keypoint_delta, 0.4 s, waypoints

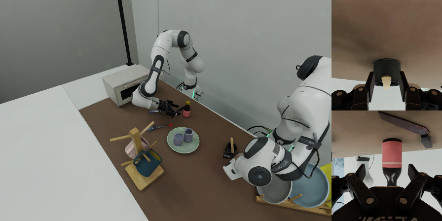R 99 718 809, 92 39 7, -8 0 100, 81. L 378 738 461, 18 70 69, -96 -1 26, 39. Camera 787, 0 66 75, 100 0 0

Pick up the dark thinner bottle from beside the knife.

R503495511501503500497501509 L500500501496500500504499497
